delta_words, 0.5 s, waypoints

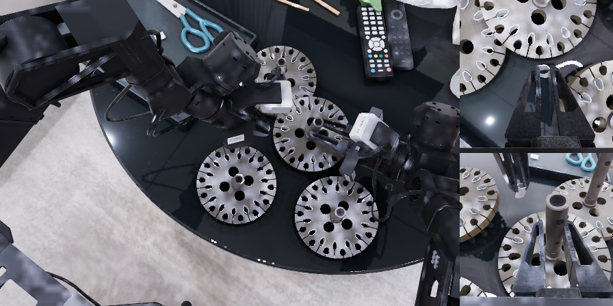R 147 692 306, -83 25 50, 46 -21 86, 17. L 54 703 314, 60 80 7, 3 7 -100, 9. Camera 777, 0 93 35, 100 0 0

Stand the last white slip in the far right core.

R right 0 close 11 L right 39 down 2 near 23 tipaway 8 cw 20 close 7
